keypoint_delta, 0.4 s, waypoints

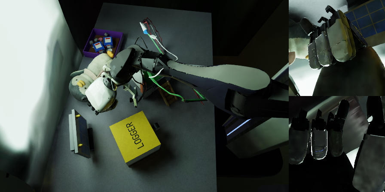R 68 453 861, -23 95 19, 85 29 -45, 35, tips 41 102 69, 45 43 74, 24 75 5, 38 73 -10, 51 70 -25. L -139 620 324, -33 71 62, -71 25 -66, 36, tips 34 -100 76, 37 -38 78, 22 -73 12, 37 -72 -1, 51 -71 -14. Camera 678, 0 89 46, 100 0 0

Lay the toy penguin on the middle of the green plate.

R500500500495498503505502497t500500500i500500500l500500500 L494540519496502496504499504t500500500
